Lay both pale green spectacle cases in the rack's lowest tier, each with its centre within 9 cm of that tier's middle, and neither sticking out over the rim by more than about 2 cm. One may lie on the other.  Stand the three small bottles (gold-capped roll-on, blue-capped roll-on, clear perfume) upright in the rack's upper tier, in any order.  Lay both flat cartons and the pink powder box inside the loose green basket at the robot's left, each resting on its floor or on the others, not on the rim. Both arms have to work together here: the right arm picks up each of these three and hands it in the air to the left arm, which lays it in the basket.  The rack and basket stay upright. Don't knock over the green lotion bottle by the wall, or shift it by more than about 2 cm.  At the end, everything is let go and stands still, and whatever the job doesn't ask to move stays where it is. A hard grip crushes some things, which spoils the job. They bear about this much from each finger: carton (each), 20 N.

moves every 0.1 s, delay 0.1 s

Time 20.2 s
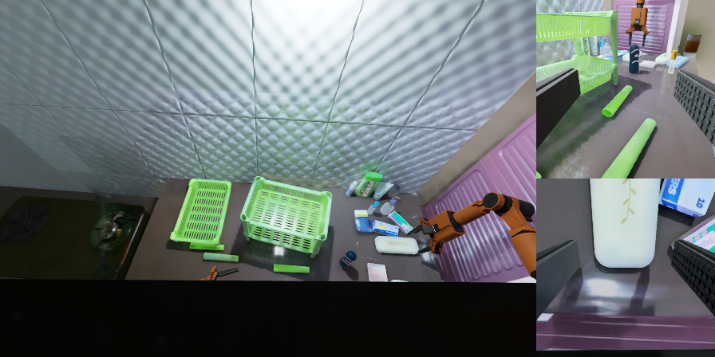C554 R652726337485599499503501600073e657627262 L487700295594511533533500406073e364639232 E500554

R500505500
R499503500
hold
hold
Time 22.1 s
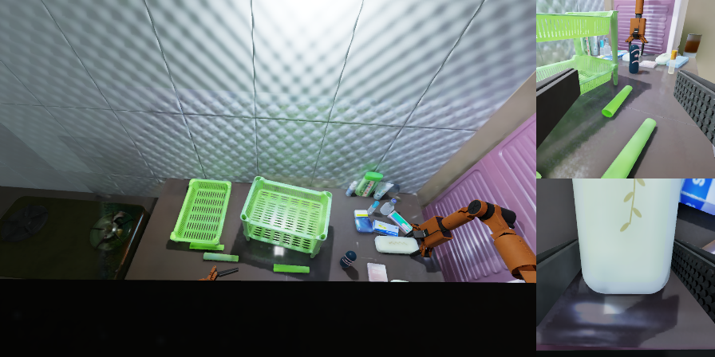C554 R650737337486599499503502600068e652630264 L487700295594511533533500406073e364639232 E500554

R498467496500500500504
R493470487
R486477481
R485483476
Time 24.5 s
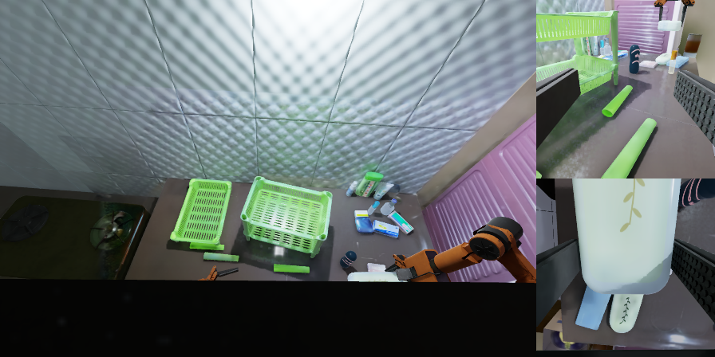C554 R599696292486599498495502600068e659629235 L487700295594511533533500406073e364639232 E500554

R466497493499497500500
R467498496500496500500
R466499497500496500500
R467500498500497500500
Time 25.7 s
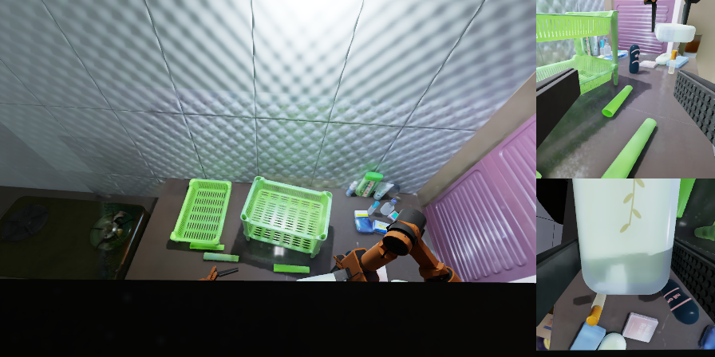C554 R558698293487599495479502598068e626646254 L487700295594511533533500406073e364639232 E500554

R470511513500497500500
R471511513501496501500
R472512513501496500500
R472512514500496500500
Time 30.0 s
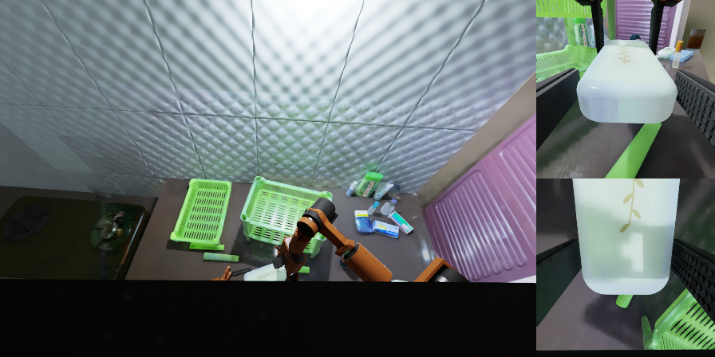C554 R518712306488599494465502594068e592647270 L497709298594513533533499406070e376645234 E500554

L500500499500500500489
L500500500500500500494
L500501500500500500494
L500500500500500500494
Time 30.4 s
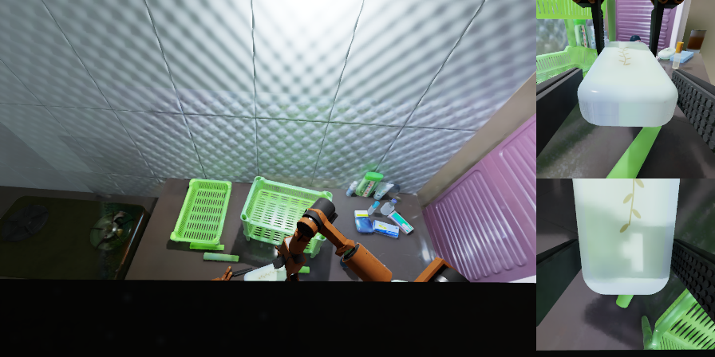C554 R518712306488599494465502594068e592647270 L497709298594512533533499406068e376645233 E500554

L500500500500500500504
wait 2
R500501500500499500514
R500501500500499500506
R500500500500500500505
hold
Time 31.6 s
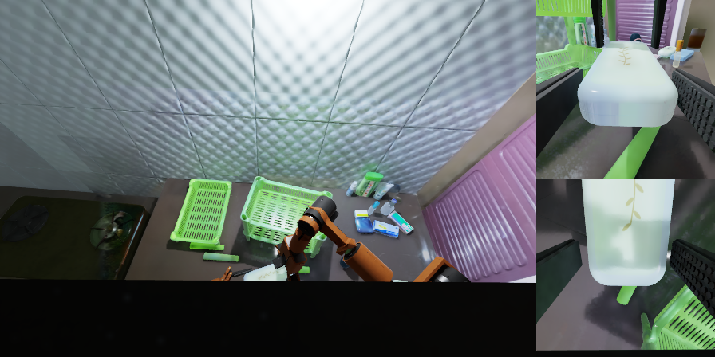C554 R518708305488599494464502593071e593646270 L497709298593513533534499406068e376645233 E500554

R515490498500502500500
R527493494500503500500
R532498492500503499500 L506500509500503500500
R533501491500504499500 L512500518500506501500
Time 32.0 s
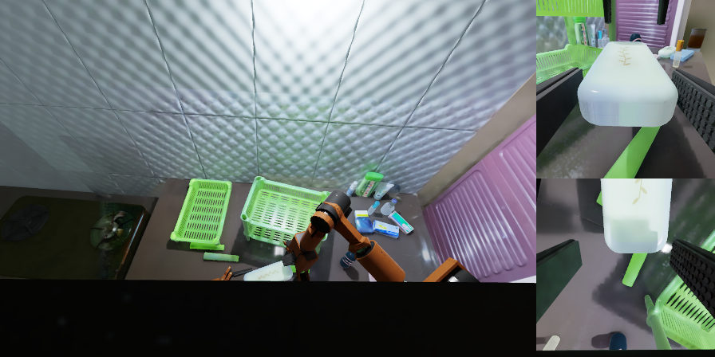C554 R526702305488599495467501594071e598647270 L497710298594513532533499405068e377645235 E500554

R533501491500504499500 L514499523500506502500
R534502491500504499500 L514500524500506501500
R533502492500504499500 L510499517501505500500
R534501492500504498500 L506499512501503501500e509502510
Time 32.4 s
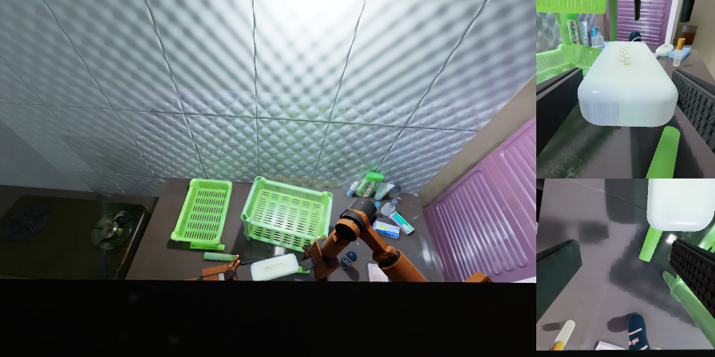C554 R540702301489599496473501596071e609648263 L502710307596515524525499403068e379646248 E500554

R534501491500504499500 L505500509500502501500e509503504
R533502491500503499500 L506500507500503500500
R534503491500503498500 L505500507
R533501492500504499500 L505499508501502501500
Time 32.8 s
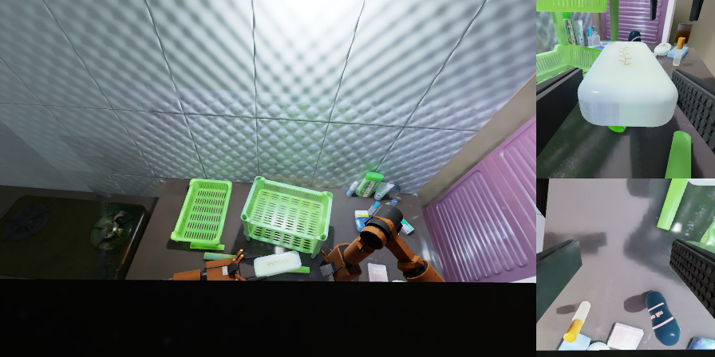C554 R554703297490599496478502597071e621647257 L505710310597516520521499402068e381646253 E500554

R534502492500504499500 L503499504
R534503492500504499500 Le505503495
R534503493500504499500 Le506504492
R534503494500504499500
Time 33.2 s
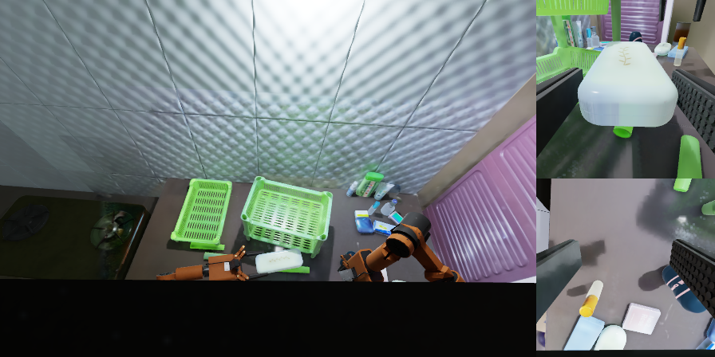C554 R568704294491600497484502599071e632644249 L506709312597516519519500402068e383646255 E500554

R534503494500503499500
R534504494500503499500
R535505495500504499500
R534505495500504499500
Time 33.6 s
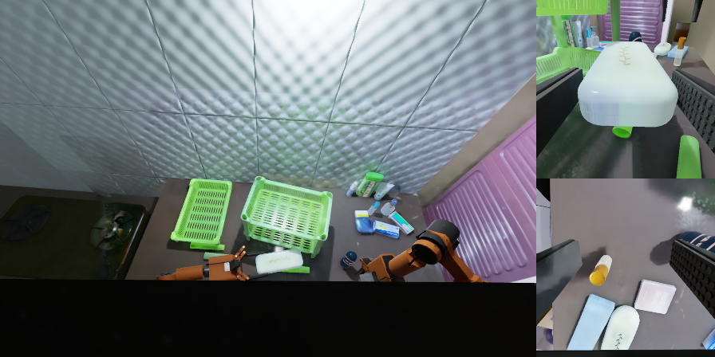C554 R583705292492600497489502599071e643640241 L506709312597516519519500402068e383646254 E500554

R535505496500504498500
R535505497500504498500
R533506498500503499500 Le505502495
R534506498500503499500 Le505503495
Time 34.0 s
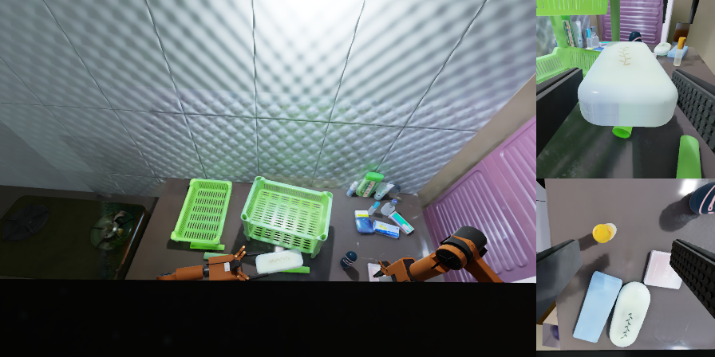C554 R597707290494600498495502600071e653634234 L506709312597516519519500402068e383646254 E500554

R534506499500504499500e515487482
R535507499500504499500e513487483
R533508499500504499500
R533508500500503499500
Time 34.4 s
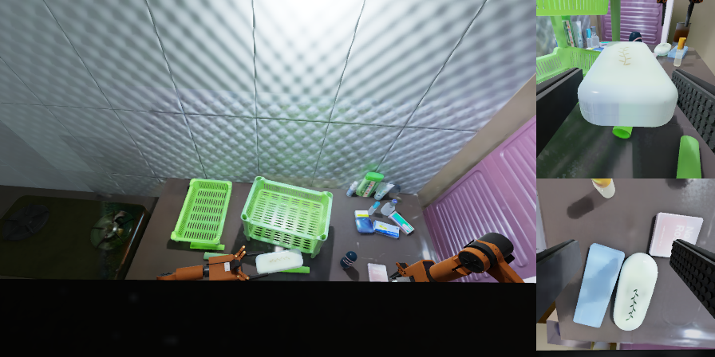C554 R612710290495600498500502600071e660628227 L506709312597516519519500402068e384647253 E500554

R533508500500503499500
R533508500500504499500
R534508500500504499500
R533508501500504499500
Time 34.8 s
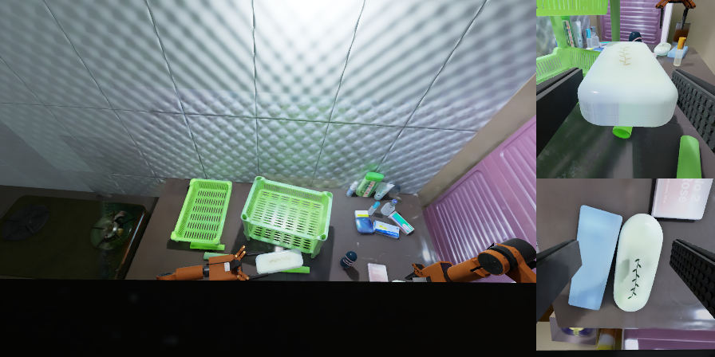C554 R626713291496600499505501600071e665622223 L506709312597516518519500402068e384647252 E500554

R533508501500504499500
R533508501500503499500
R533508500499503499500
R532507501500504499500
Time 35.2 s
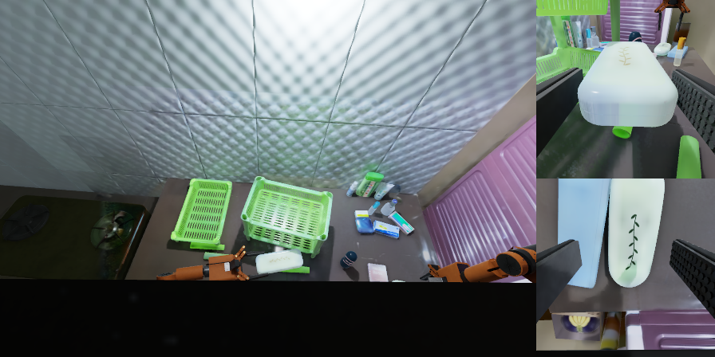C554 R640717291497600499510502599071e669617220 L506709312597516518519500402068e384647252 E500554

R519504501
R516504500500502499500
R519505500
R519505500500502500500
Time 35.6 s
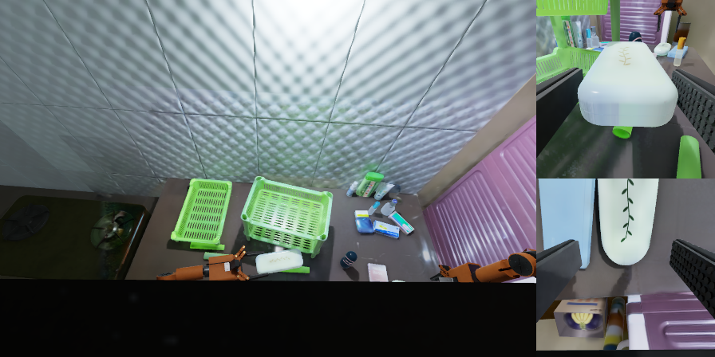C554 R650719291499600499514501599071e670615220 L506709312597516518519500402068e384647252 E500554

R512503501
R505507500
R503510500
R503509500
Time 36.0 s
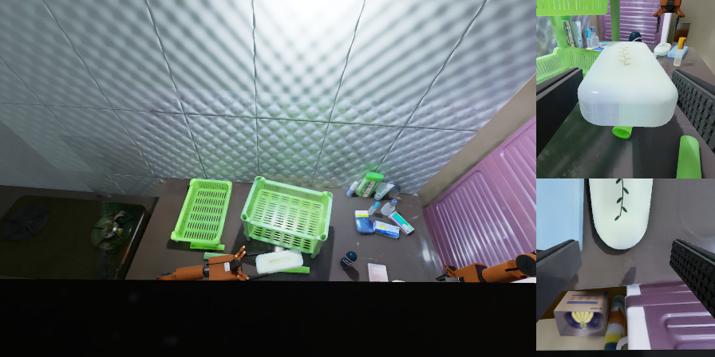C554 R655721291499600499516501599071e671614219 L506709312597516518519500402068e384647252 E500554

R502507500
R501506500
R501505500
R501505500
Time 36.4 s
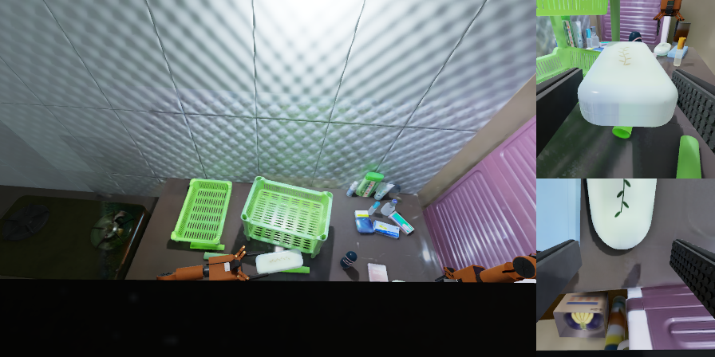C554 R655724291499600499516501599071e670615220 L506709312597516518519500402068e384647252 E500554

R501505500
R501505500500501499500
R501504500
hold
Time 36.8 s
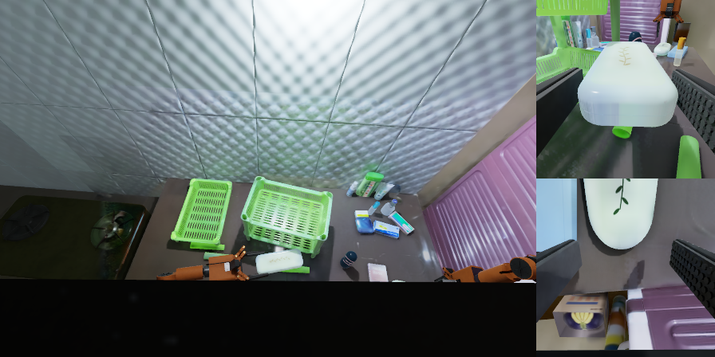C554 R656726291499600499517501599071e669616220 L506709312597516518519500402068e384647252 E500554

hold
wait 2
R500505500 L505500513500494499500
R499509500499501501500 L510500526500488499500
R499518499 L514501530499487500500
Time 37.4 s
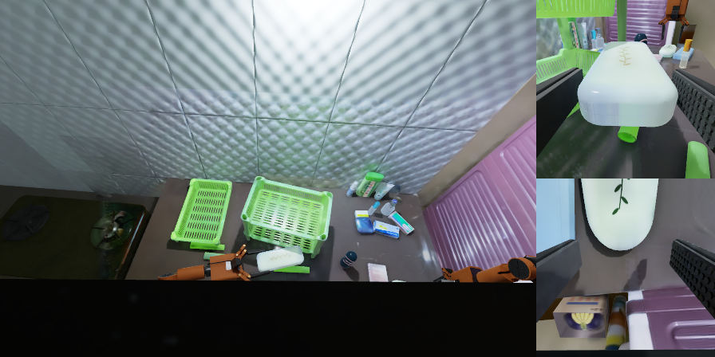C554 R656728291499600499517502598071e668617220 L508709315596515524524500403068e387648250 E500554

R500526500 L515501530499487500500
R494520500 L518501528499488499500
R488511503 L519502526498489499500
R485505504 L520502526497490500500
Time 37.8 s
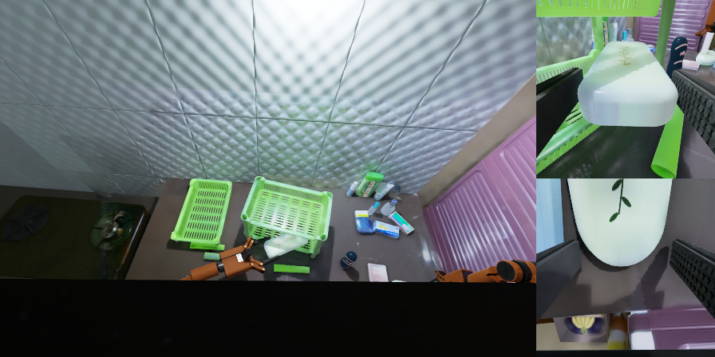C554 R654736291499600498518502598071e665621222 L515709328590516541542499409068e400651245 E500554

R484502503 L520503527497491500500
R491501502500500500494 L517506525497493500500
R497501500500500500494 L514508522495495501500
R499501499500500500489 L511510521493498502500
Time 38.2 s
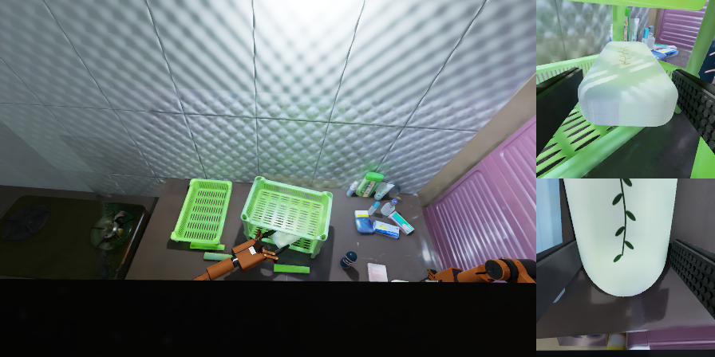C554 R649737293498600498518502598069e663624223 L522712338584519551553494415068e413652246 E500554

R500500500500500500489 L509513519492500502500
R500500500500500500494 L505513515494501502500
R500501500500500500494 L503511512495501501500
R499486500500499500494 L502511509496501501500
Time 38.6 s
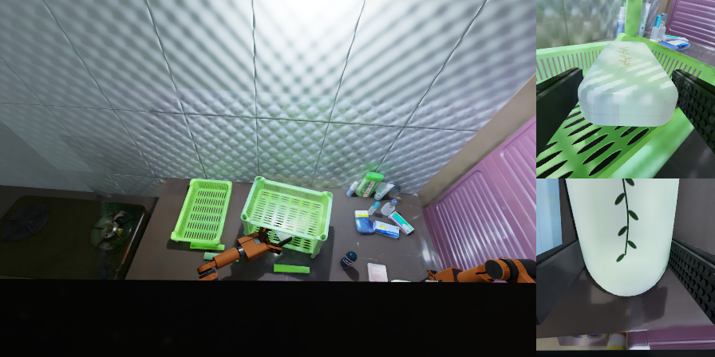C554 R649737293498600498518502598066e663623223 L525718346583527549554487417068e416651255 E500554

R498470500500499500504 L502510506497501502500
R500476500 L501507504
R493478501500497499500 L500503502500500500514
R485473502500495499500 L500500501500500500506
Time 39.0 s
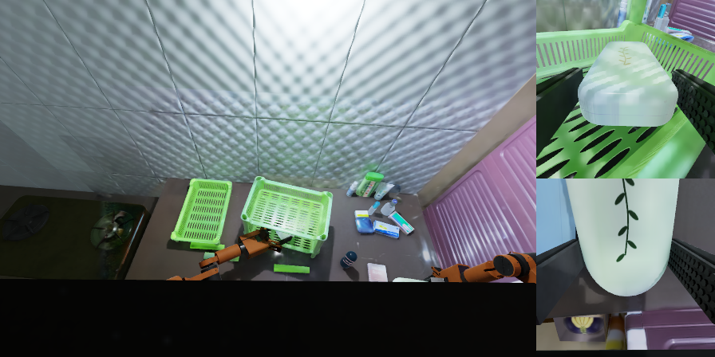C554 R648728293499600498516502599066e666620222 L526721348583530547553484417068e417649261 E500554

R483471503500494500500 L500500500500500500505
R489482502500496500500
R488484502500496500500
R482476502500494500500
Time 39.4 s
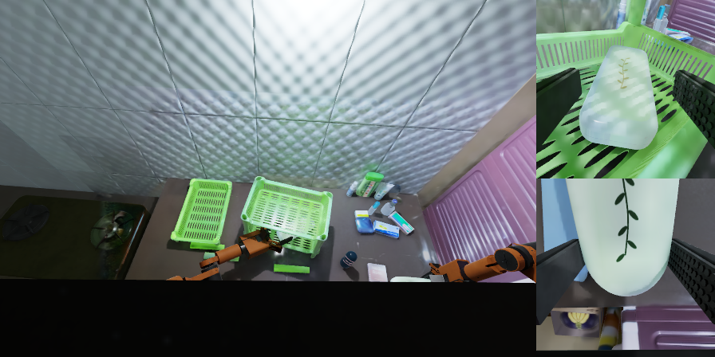C554 R641718293499600498509502600066e668619223 L526721348583529547553484417071e417649261 E500554

R480473503501494500500
R488484502500496500500
R485486503500496500500 L492493496
R476481504500495500500 L485486491
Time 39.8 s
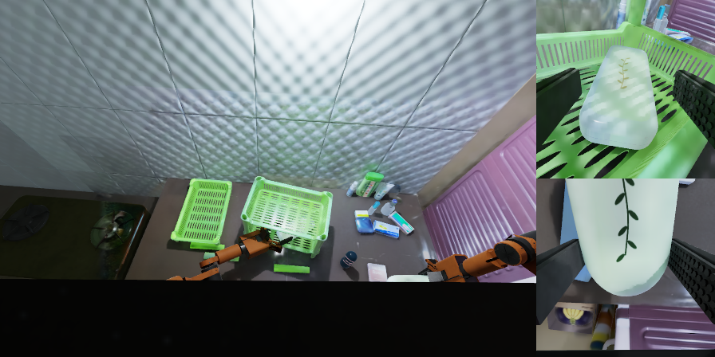C554 R635709294500600498501502600066e668619226 L526719348583529547553484417071e416650260 E500554

R483486503500496500500 L489491492
R482489503500497500500 L490491487504500499500
R473487503500496500500 L487485480507499498500
R469489505500495501500 L486486475509500498500
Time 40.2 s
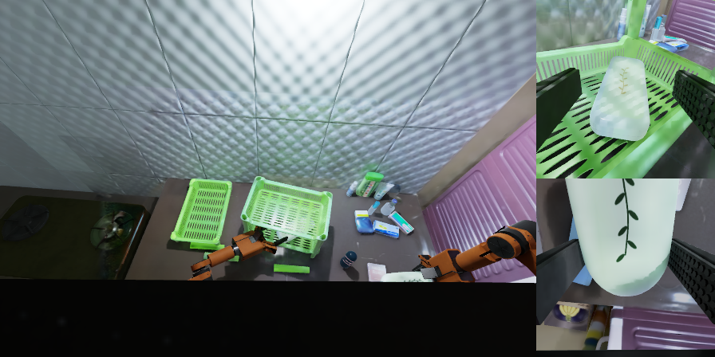C554 R626702295500600498495502600066e666622230 L520714344583526549553487416071e409651253 E500554

R468491506500496501500 L487488472510501498500
R467494505501496500500 L487491471508505498500
R466496505501496500500 L485495469505508498500
R467496505500496500500 L482497471504509499500e465495504
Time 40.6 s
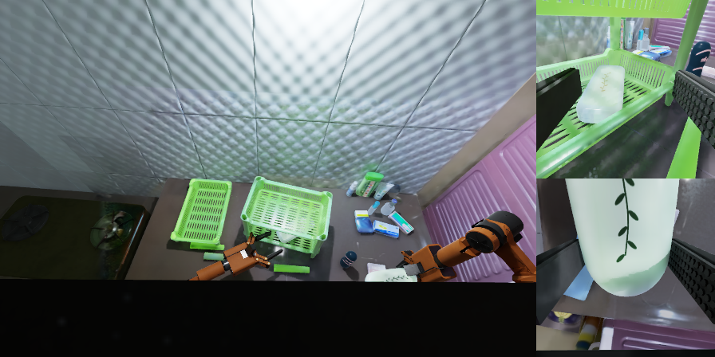C554 R612699297499600498489502599066e659629238 L514709331586517548549496413071e402651242 E500554

R467496505500496500500 L481498472502510500500e463494507
R467496505500497500500 L481497473501508500500
R466496505500497501500 L481495473502505500500
R466495505500496500500 L480495473
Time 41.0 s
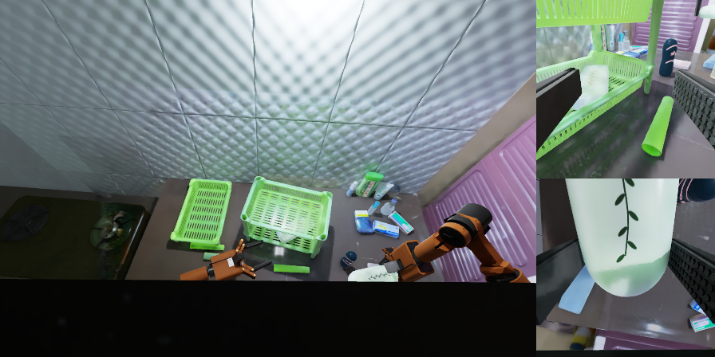C554 R598697299500600498484502599066e650635247 L506707320592515538538499408071e389649242 E500554

R467495505500496500500 L480496473500501499500
R466496506500496500500 L481495473
R467496505500497500500 L481495473500501500500
R465496505500497501500 L481494472500502500500
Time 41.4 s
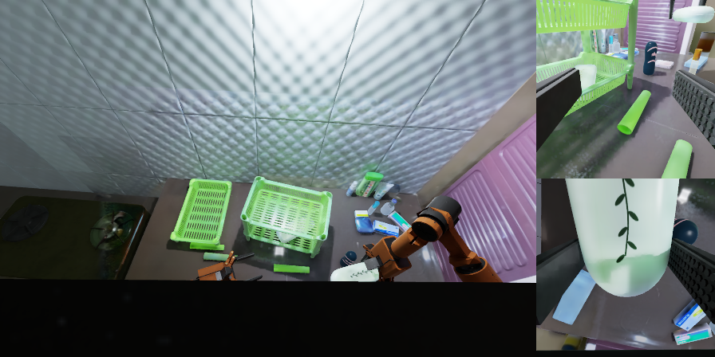C554 R584695301500600498478502598066e639640256 L498704308593513535536499407071e380646233 E500554

R465496505500496501500 L480495472500502499500
R467495505500496500500 L486497481
R467495504500496500500e468507515 L493499490
R466496504501496500500e468506513 L496499493
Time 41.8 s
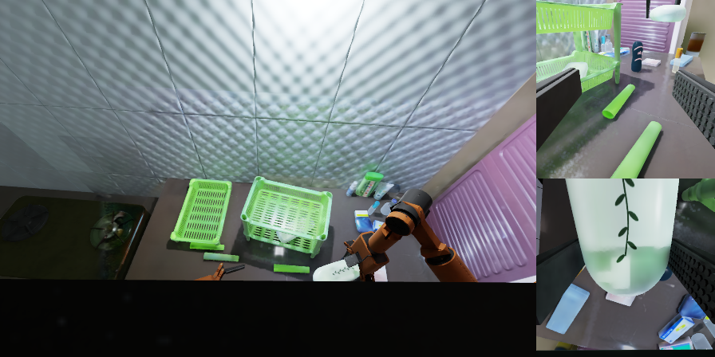C554 R569693303500600498473502596066e626643264 L492703298593513533534498406071e373643226 E500554

R466496504500497500500 L495499493
R467497505500497500500 L495499493
R467498505500496500500 L495499493
R466502504500497501500 L495498493
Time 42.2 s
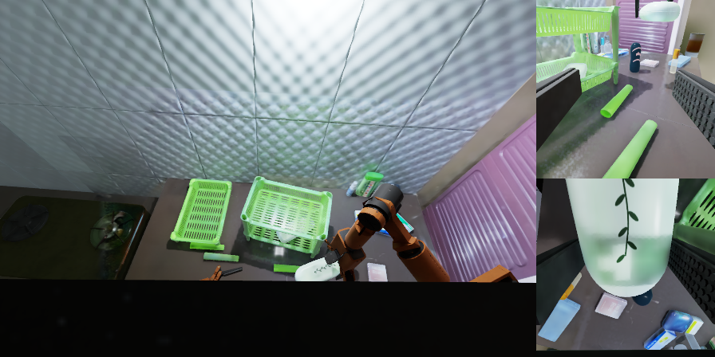C554 R555692305500600498468502595066e613645270 L490702296593512533534498406071e372642224 E500554

R467506504500498501500 L495499493501501500500
R469512504500498500500 L497500496
R471516504
R473520503500499500500
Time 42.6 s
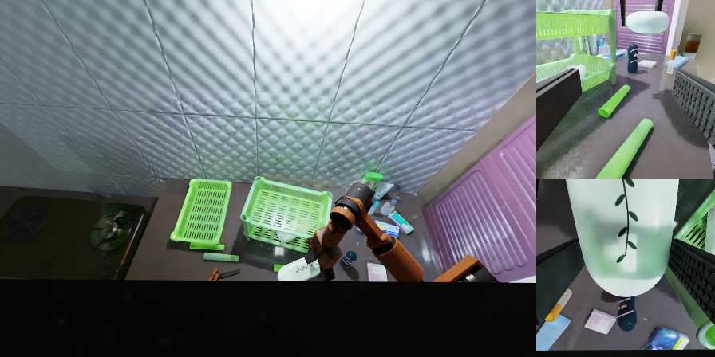C554 R542695306500600498465502594066e603645273 L488701294594512533533499406071e370641223 E500554

R476522503
R478524502
R478525502
R487514502
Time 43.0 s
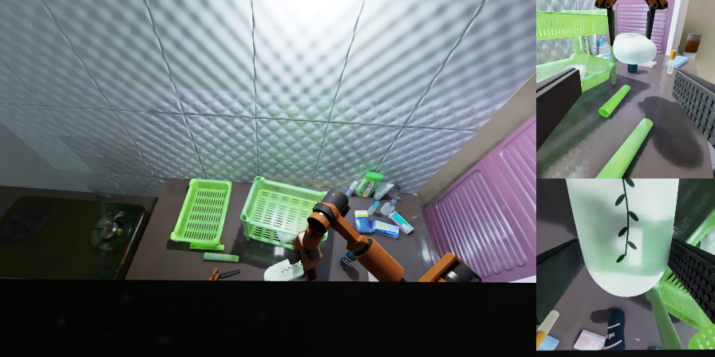C554 R531705308500600498465502594066e596646273 L488701294594512533533499406071e370641223 E500554

R488510500
R484513499
R484513499
R491507500
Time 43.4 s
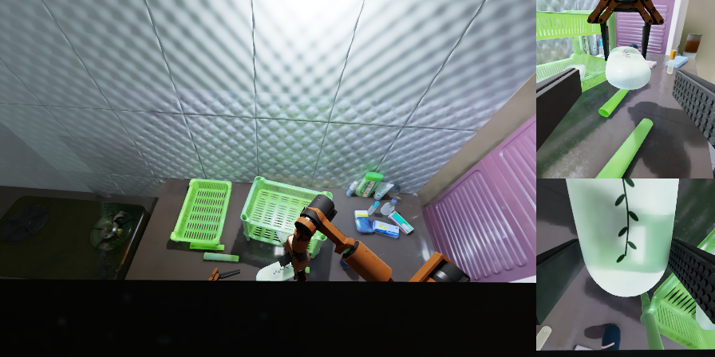C554 R525711308500600498465502594066e592646272 L488701294594512533533499406071e370641223 E500554

R492502498
R490500497
R490500497
R492501498
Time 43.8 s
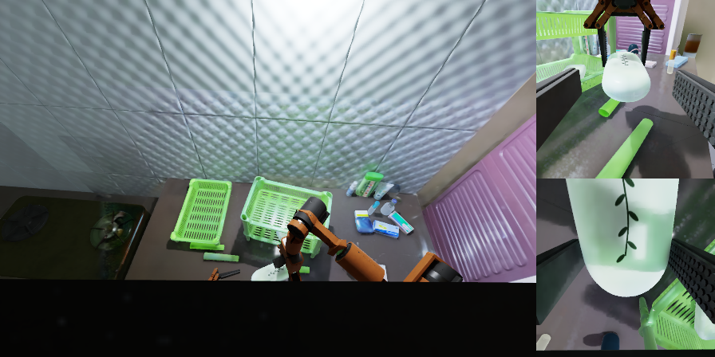C554 R521712308500600498465502594066e588646272 L488701294594512533533499406071e370641223 E500554

R494501498
R495500498
R495500498
R495501499
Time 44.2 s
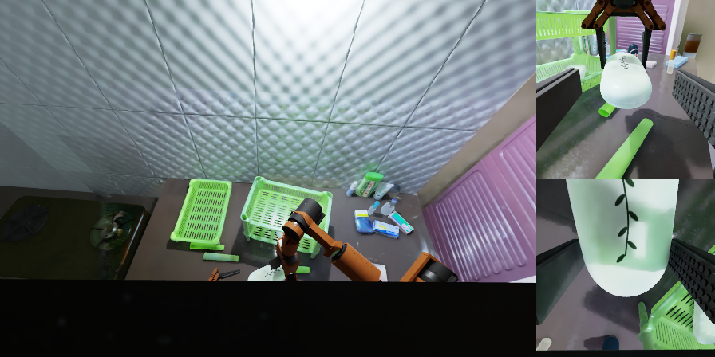C554 R519712307500600498465502594066e586645272 L488701294594512533533499406071e370641223 E500554

R496501499
R497500499
R498500499
hold
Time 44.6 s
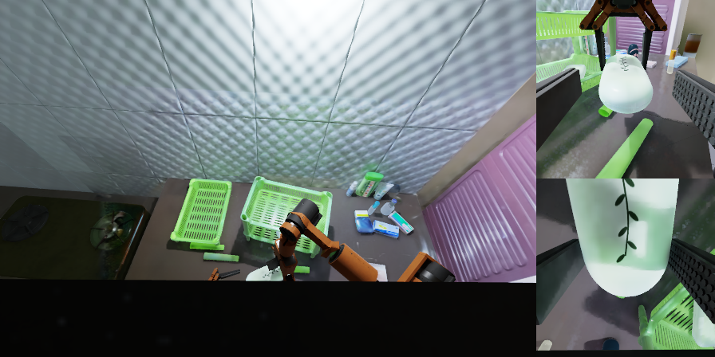C554 R517712306500600498465502594066e585645272 L488701294594512533533499406071e371641223 E500554

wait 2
L511502504499496501500
L519504506499493502500
L515502504499495501500
L510506503
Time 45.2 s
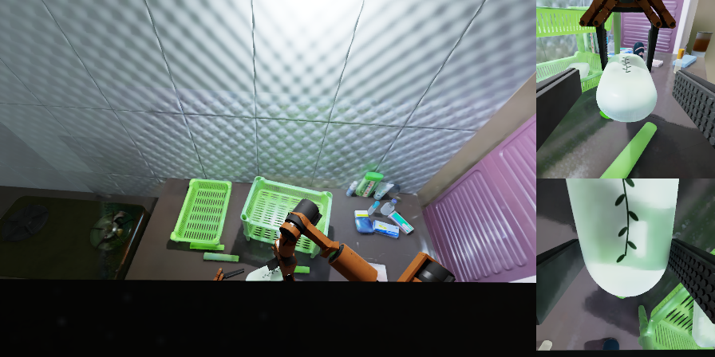C554 R517712306500600498465502594066e585645272 L493702295591513538539499408071e375642219 E500554

L508509504
L507508503
L504505502
L504504502
